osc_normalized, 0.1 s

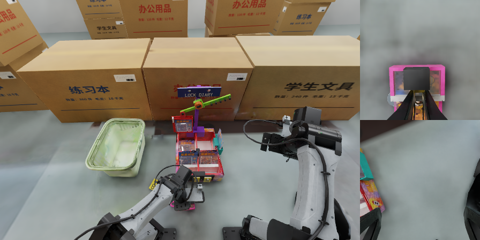R 250 -309 296, 42 -17 -89, -37 -93 0, 97. L 135 49 36, 2 -34 -94, -100 -5 0, 12. Camera -71 69 822, 68 1 -73, -1 -100 -2

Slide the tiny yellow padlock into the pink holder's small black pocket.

[0.000, 0.000, 0.000, 0.000, 0.000, 0.000, -0.99, -0.002, -0.002, 0.005, -0.007, 0.000, -0.002, 0.75]
